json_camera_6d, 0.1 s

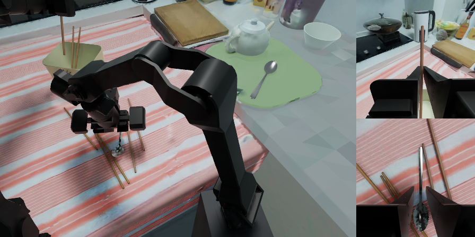R -179 31 647, -1 36 93, 100 -5 3, 19. L -345 -336 638, 20 -46 87, 98 16 -14, 3. Camera 565, 0 -63 -78
{"right": {"position": [-0.179, 0.031, 0.647], "rotation": [-0.061, -0.930, 0.362, 0.998, -0.054, 0.029], "gripper": 0.019}, "left": {"position": [-0.345, -0.336, 0.638], "rotation": [0.069, -0.877, -0.476, 0.977, 0.156, -0.145], "gripper": 0.003}}

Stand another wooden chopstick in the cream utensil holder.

{"right": {"position": [-0.179, 0.033, 0.652], "rotation": [-0.061, -0.930, 0.362, 0.998, -0.054, 0.031], "gripper": 0.020}, "left": {"position": [-0.346, -0.318, 0.666], "rotation": [0.071, -0.879, -0.471, 0.978, 0.155, -0.142], "gripper": 0.000}}
